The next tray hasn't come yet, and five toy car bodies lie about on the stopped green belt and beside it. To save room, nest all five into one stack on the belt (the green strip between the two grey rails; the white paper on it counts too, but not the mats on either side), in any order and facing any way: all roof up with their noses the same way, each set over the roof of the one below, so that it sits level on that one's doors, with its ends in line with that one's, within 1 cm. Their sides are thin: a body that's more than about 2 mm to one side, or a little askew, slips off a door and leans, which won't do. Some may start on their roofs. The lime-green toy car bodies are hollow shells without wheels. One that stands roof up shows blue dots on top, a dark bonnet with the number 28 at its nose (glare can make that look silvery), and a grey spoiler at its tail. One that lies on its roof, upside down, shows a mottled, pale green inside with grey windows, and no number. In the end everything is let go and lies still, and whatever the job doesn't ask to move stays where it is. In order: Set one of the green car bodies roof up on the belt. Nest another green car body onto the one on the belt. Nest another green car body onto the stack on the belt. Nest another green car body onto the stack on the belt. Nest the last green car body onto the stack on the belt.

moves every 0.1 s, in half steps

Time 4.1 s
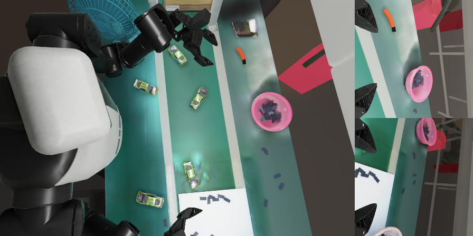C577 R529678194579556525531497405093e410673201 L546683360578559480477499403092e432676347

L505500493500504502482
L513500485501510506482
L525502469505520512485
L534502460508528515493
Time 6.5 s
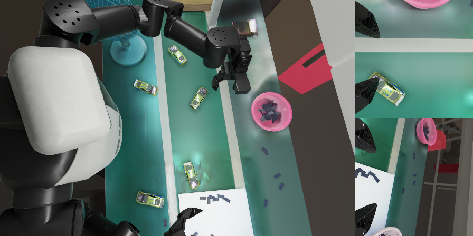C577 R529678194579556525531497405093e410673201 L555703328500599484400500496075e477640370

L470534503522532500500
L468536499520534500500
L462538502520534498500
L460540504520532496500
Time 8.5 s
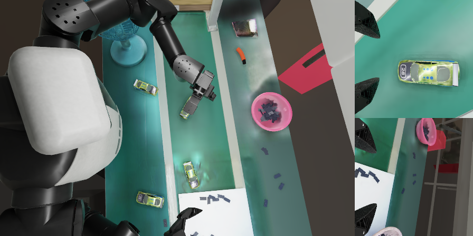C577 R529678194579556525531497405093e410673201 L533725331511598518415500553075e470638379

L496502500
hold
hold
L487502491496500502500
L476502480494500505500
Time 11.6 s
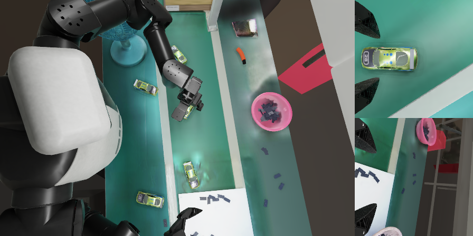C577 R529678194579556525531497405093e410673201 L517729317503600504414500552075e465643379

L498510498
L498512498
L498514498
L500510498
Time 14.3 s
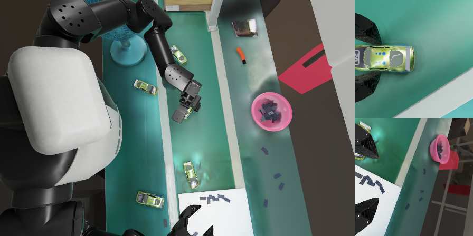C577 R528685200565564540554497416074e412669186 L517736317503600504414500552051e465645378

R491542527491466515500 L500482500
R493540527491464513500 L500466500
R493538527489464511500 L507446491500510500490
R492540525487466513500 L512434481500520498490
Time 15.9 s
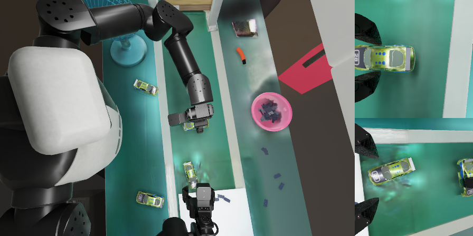C577 R521716221501592540600499501074e444653161 L526728291504600500486500599051e484637362

R494532525486468501500 L520502460502538498490e527494451
R496530522488470499500 L521502464502536498490e525494451
R497520514492482499500 L513500473500522500490
R497516510494488501500 L514498481500516498490
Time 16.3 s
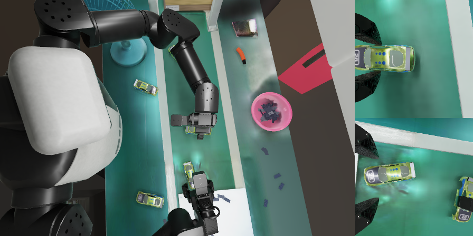C577 R521721225495595532598499519074e450653163 L529729284505600500508500600051e489636353

R499516510494486501500 L510502481500520500490
R497514512494486499500e520494502 L510500481500518500490
R499512510496490498500e518492498 L513500485500514498490
R498508504496494500500 L507500491500510500490
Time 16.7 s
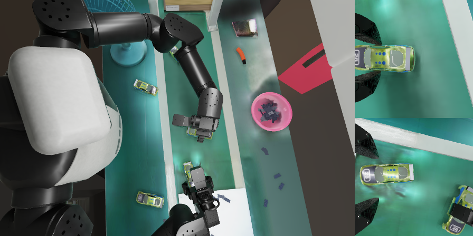C577 R520723227493596528596500527074e453652164 L530730281505600499520500598051e491634348

R500506502496494500500 L505498491502508500490
R500506504498492500500 L507498491500508500490
R499508506498492498500 L505498487500510500490
R499510506496494498500 L507500491502510498490
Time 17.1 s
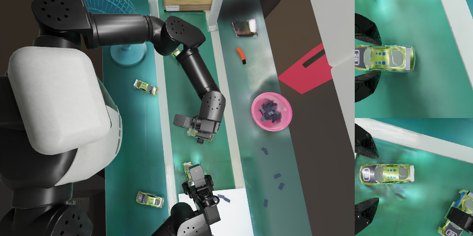C577 R520725227492596525595500531074e454652165 L531730279505600499526500597051e493633345

R497508508498494500500 L505498489500510498490
R498504504 L504498496
L504498500
hold
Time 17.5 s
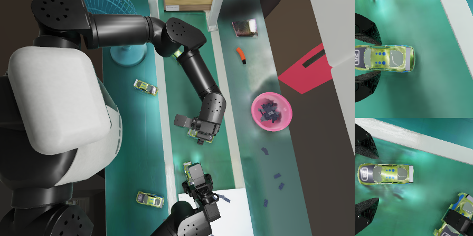C577 R520725228492597525594500533074e455653165 L531730278505600499529500596051e493633344

hold
R496502502 L498498500
R492506505 L494500503
R490508505 L492502503
R492506505 L494502505
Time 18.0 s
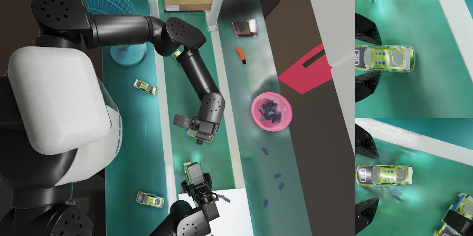C577 R519726228491597525594500533074e454653165 L530730278505600499529500596051e493633345

R494508505 L494502503
R494510505 L492502505
R492512503 L490504505
R494508501 L494504503
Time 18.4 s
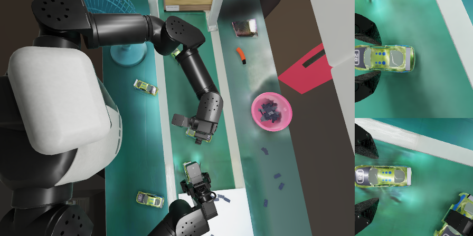C577 R518728229491596525594500533074e454653165 L529730278505600499529500596051e492633346

R496508500 L494504503
R498510500e504496498 L494504503
R496514502e504496498 L492506505
R498510498 L494504505
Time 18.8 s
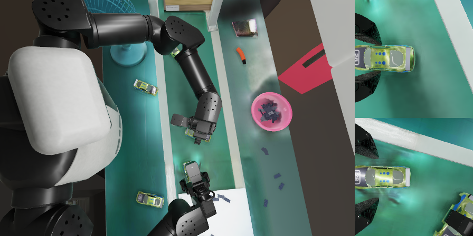C577 R517730230491596525594500534074e454653165 L528731279505600499529500596051e492634346

R500508496 L494506503
R500510496 L494506503
R500512498 L492508503
R498510500 L494506503
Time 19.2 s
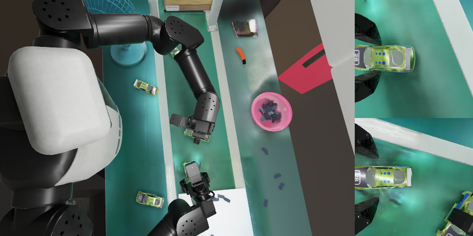C577 R517731229491597525594500533074e454653165 L527732279505600499529500596051e491634347

R498510500 L496506502500500502506
R498512500 L496506502
R498514500 L496508502
R498510500 L496508500
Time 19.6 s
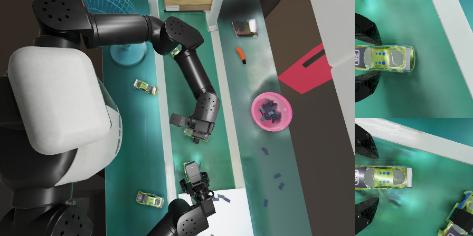C577 R517733229491596525594500533074e454654166 L526733279505600499530500596051e491635347

R498510500 L498508500500500500507
R498512500 L500508500
R498512500 L498508500
R498510500498500500490 L498506500500498500509
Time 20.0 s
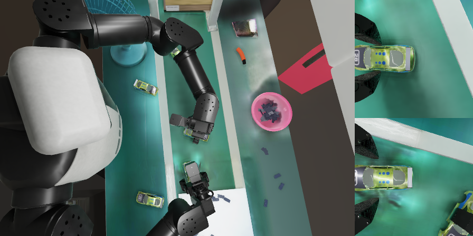C577 R517735229491597525594500533073e454654166 L526735279505600499529500596051e491635347

R500508500500500500490 L498506498
R500506502500500500492
hold
hold
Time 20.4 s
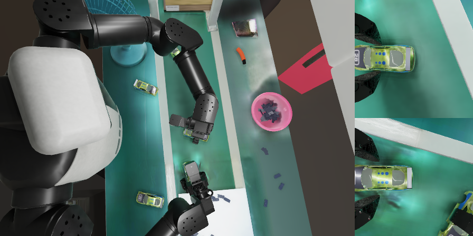C577 R517736229491597524594500534065e454654167 L526735279505600499529500596051e491636347

hold
hold
R500500500500500500460 L500500500500500500514
R500500500500500500460 L500500500500500500513
R500500500500500500460 L500500500500500500510
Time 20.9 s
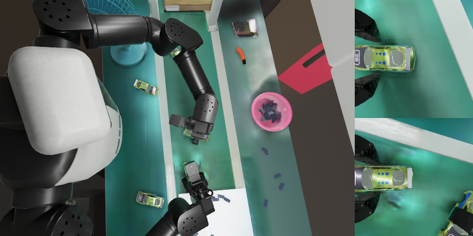C577 R517736229491597524594500533051e454654167 L526735279505600499529500596061e491636347

R500500500500500500460
R500500500500500500460
R500500500500500500460
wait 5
Le514472497
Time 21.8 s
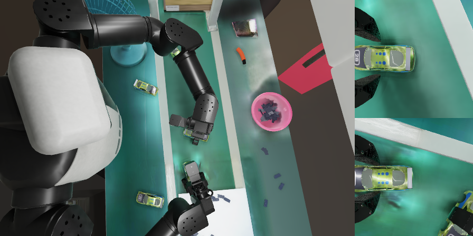C577 R517736229491597524594500533051e454654167 L526736279505600498528500596063e491635346

Le527446491
L503498506e530434483
L503500508e523448484
L505498506
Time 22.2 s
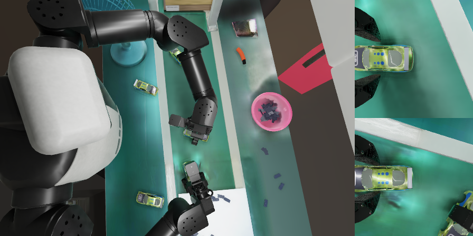C577 R517736229491597524594500533051e454654167 L526736279505600500530499595063e495627345

L506496501
L504498500
L504498500
hold
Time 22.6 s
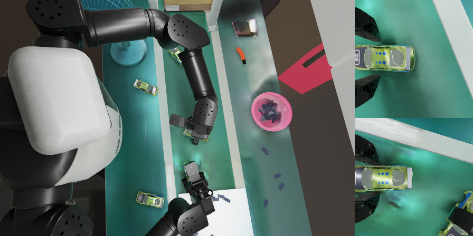C577 R517736229491597524594500533051e454654167 L526735279505600499529500596063e496625344

hold
hold
hold
hold
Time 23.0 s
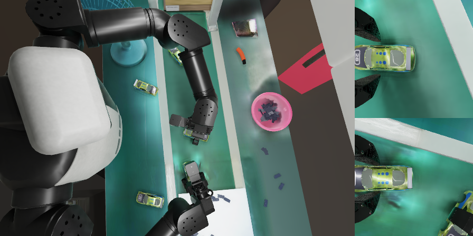C577 R517736229491597524594500533051e454654167 L526735279505600499529500596063e496624344

hold
R500484500 L500484500500500500511
R500468500 L500468500500500500511
R507444513500492498490 L486446517500500500509
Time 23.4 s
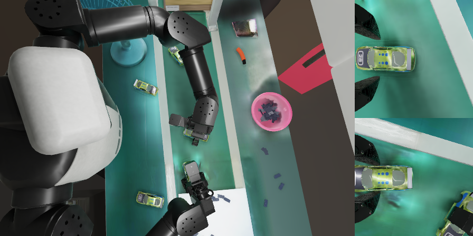C577 R517732230490597524594501534051e454654166 L525731280505600499529499596071e496623346

R513430527500486498490 L469434535500502502500
R518452538502480498490 L458458546
R516482545502476498490 L453486549500502502500
R512496543500476500490 L445502554502502504500
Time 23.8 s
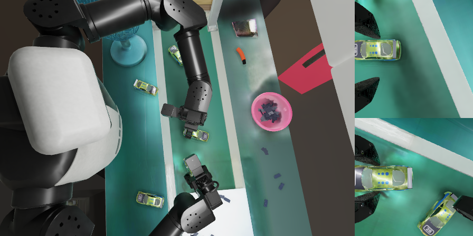C577 R519725237488597523588500548051e460653169 L516724288503600499530500595073e493618358

R509496527500486500490 L467502535
R510496525500486500490 L469500535500502502500
R511498533500480500490e540490518 L458500544500502502500
R514496543500478498490e547486524 L447502555502502504500
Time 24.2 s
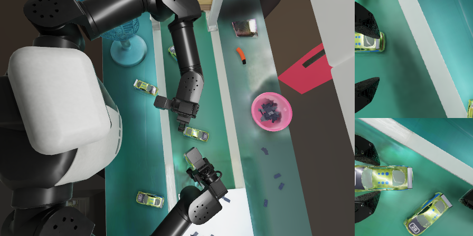C577 R521724244485597521581500558051e467653174 L508724296501600500532500595073e489618367

R512496525500486498490 L467502533
R509496527500486500490 L469500533
R509498533500480500490 L458500544500502502500
R512496543500476500490 L445502556
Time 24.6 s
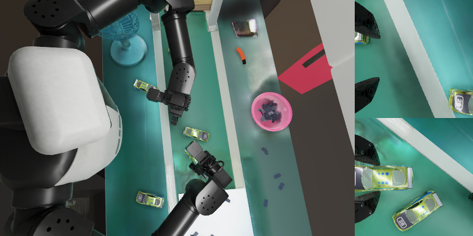C577 R523724251482597519573500569051e473652179 L500724304499600500533500594073e484617374

R510498523500488500490e532486517 L467500535502502502500
R510498525500488500490e532482515 L465500534502502504500
R513498527498482500490 L458500542
R514496539500478500490 L447502555502502504500
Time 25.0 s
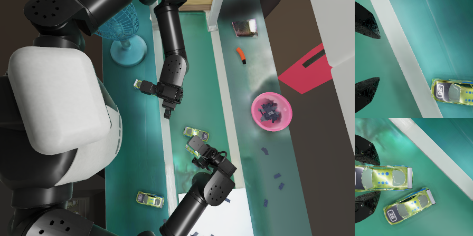C577 R525723257480597517564500577051e479650184 L491724312497600501534500594073e478617381

R508498523500486500490 L465502536
R508498523500488500490 L467502533
R509500531500482500490e533480531 L458500544500502502500
R512498541500478500490e538476539 L445500554
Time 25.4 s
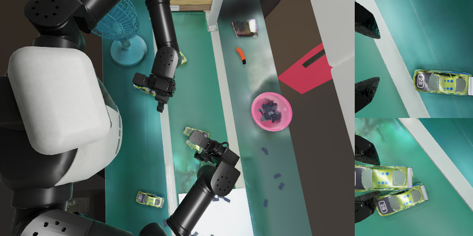C577 R527723263478596515555500584051e485648190 L483725320496600502536500593073e471616388

R510498521498486498490 L467500533
R508498521500488500490 L465500534500500504500
R509500527500484500490 L456502544502502504500
R512498537500482500490 L445502554
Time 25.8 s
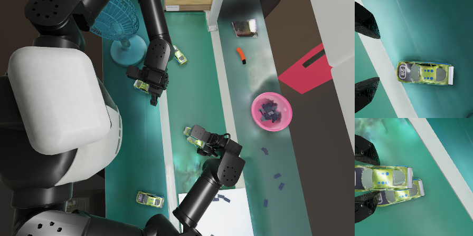C577 R529723269477597512545500589051e489645197 L475725329494600503537500593073e463615394

R508498521500488500490e523480528 L465500532
R508500517500490500490e522478524 L465500532500502504500
R510502515498488500490 L461500538
R506502522500488500490 L458502540
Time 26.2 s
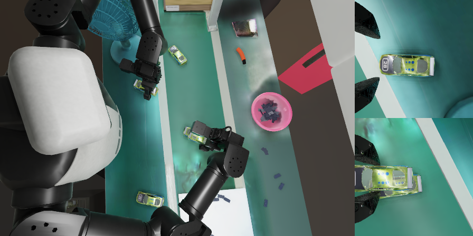C577 R530723273476597510537500593051e493642204 L467725336493600503538500592073e454614399

R506500518500490500490 L465500534500500504500
R505500510 L478500522
R505500510500496500490 L488500517
R503502508500496500490e511484511 L486500517
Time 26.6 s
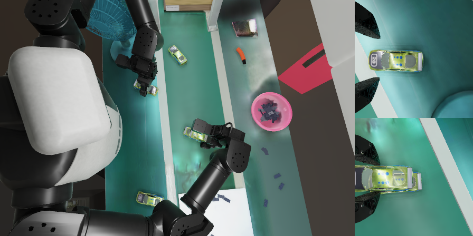C577 R531724276475597509533500594051e494641208 L463725340491600503538500592073e448613401

R501502510500496500490e511482511 L483500516
R504502504 L487500513
R502502504500496500490 L489500511502502500500
R500500504 L491502511
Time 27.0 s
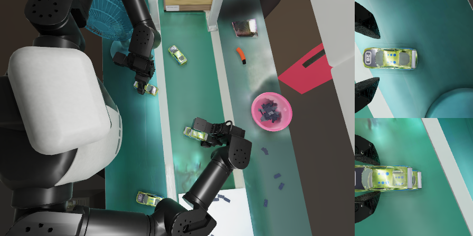C577 R531724277475597508531500595051e496639210 L460725342491600504539500592073e445612402

R501500506500496500490 L491502511
R501500506 L489500511
R501500506 L491500509
L494500505
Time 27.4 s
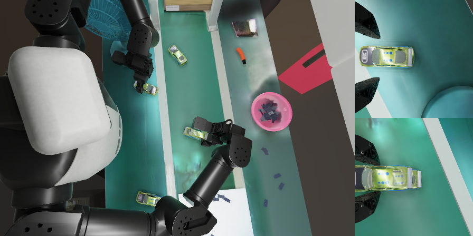C577 R531724278475597507530500596051e496639212 L459725344491600504539500592073e442612403

hold
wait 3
R496500502 L500506502
R492502505 L500510500
R488502505 L502510498500500502500
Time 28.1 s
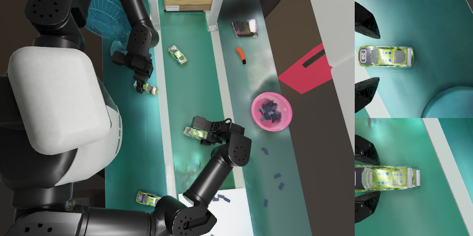C577 R531724279475597507529500596051e496639212 L459726344491600504539500592073e443612403

R490504501 L500508498
R492504499 L502508498
R490504499 L502510498
R488504501 L502510498
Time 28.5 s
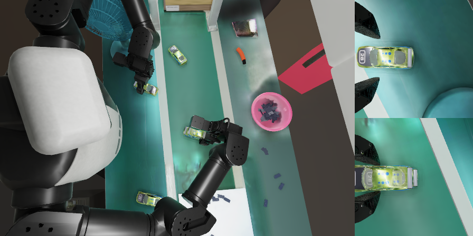C577 R529725279475597508529500596051e496639211 L459727343490599504539500592073e445613402

R490504501e503494492 L500508498
R490504501e503492492 L500508500
R494504499500498498490 L502510500
R490504501 L502512500
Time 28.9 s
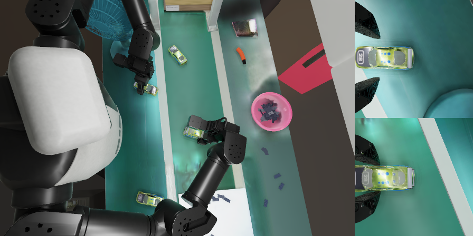C577 R527725280476597508529500596051e496639210 L459729343490599504539500592073e446614402

R494504501 L502508500
R492506501 L500508500
R490506501 L502510498
R486506503 L500512500
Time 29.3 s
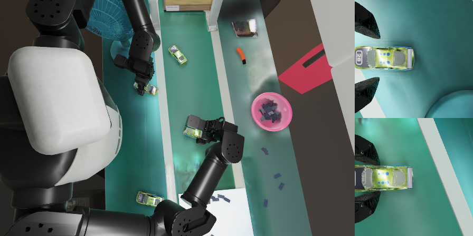C577 R526726280476597508528499596051e496639209 L459731343490599504539500592073e447614401

R492506501 L502508500
R494508501500500500506 L500508500
R494510501 L502510500
R492512501 L500512500
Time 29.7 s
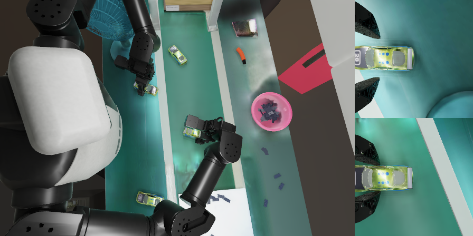C577 R525727281476597508528499596051e495640209 L459733343490599504539500592073e448615401

R492508501 L500508500
R494508501500500500508 L500508500
R496510500 L502510500
R496512500 L502510502
